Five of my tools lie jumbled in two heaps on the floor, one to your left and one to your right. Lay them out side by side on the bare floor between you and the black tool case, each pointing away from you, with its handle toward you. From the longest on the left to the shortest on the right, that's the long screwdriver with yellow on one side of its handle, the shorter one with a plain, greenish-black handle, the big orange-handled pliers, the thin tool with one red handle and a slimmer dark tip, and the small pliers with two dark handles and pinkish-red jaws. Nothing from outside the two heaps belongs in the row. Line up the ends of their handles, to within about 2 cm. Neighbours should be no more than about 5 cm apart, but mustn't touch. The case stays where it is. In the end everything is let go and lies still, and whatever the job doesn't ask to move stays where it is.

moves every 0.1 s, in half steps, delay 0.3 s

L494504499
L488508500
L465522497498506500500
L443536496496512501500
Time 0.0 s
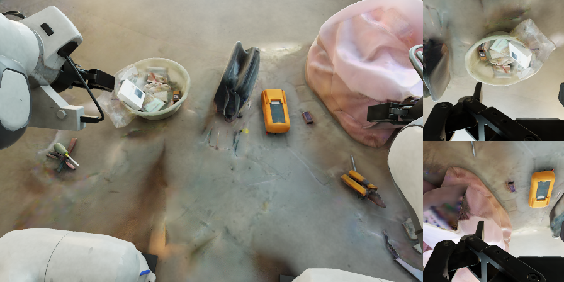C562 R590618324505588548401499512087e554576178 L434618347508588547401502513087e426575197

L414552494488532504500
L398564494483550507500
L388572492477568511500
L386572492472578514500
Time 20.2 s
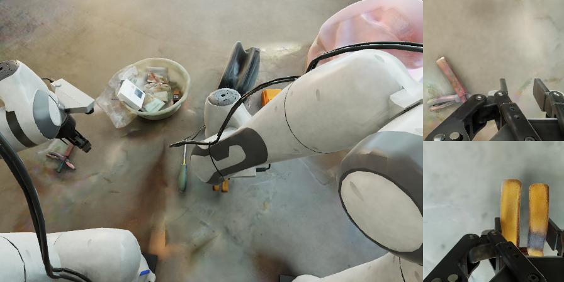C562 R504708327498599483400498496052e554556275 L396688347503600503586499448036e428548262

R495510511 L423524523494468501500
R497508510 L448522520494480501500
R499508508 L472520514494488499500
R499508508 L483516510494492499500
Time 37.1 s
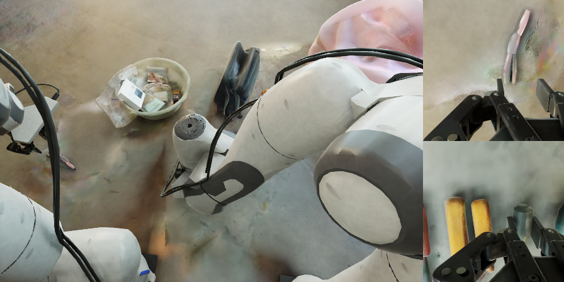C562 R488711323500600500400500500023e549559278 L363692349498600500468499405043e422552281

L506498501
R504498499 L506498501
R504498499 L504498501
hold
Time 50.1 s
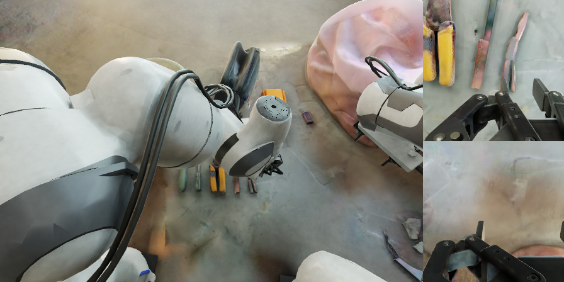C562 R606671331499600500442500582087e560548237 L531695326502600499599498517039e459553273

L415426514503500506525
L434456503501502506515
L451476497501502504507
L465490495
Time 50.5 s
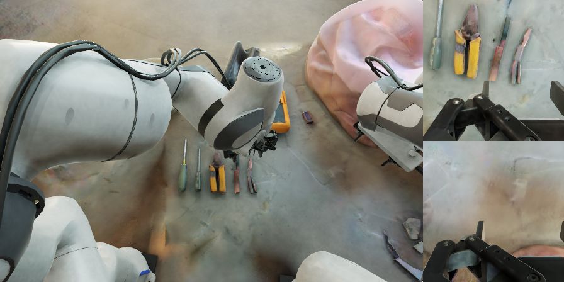C562 R606671331499600500442500582087e560548237 L522675331502600499598498519076e443548266

L471498496501502506500
L475500495501502506500
L475500497501502506500
L477498497501502506500
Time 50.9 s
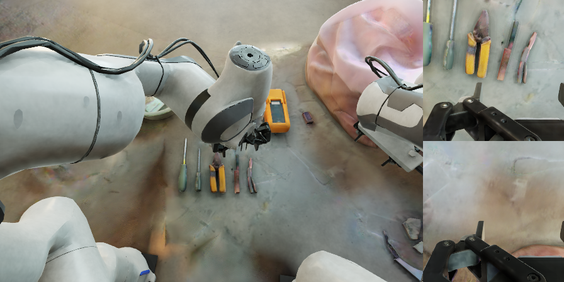C562 R606671331499600500442500582087e560548237 L518670331503600499598497519087e437548263

L477498497501502506500
L482496499
L488496498
L493496497
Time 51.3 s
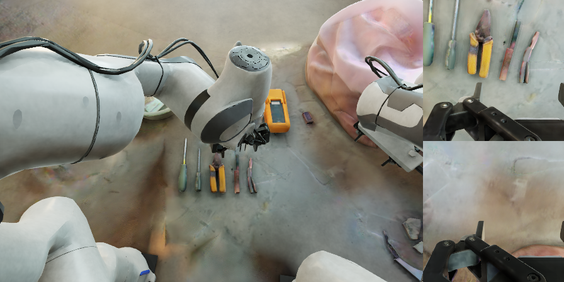C562 R606671331499600500442500582087e560548237 L517671331502600499598499519087e437548263

L498498498
hold
hold
hold
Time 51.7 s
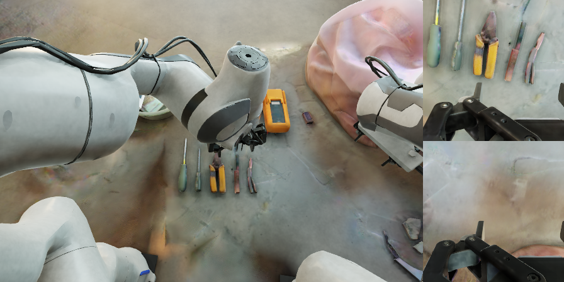C562 R606671331499600500442500582087e560548237 L515670331500600499598500518087e435548262

hold
hold
hold
hold
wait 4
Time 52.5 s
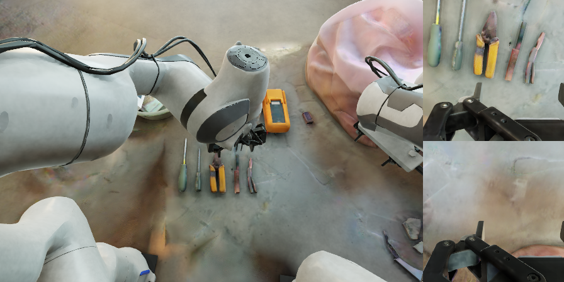C562 R606671331499600500442500582087e560548237 L514670331500600499598500518087e435548262

hold
hold
hold
hold
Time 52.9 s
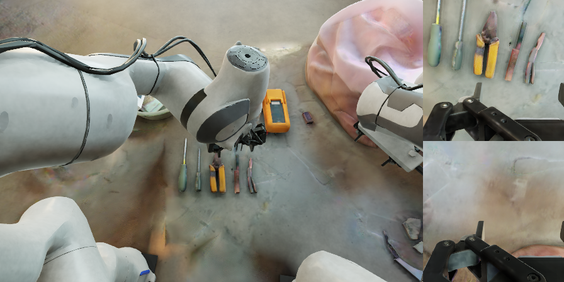C562 R606671331499600500442500582087e560548237 L514670331500600500598500519087e435548262

done
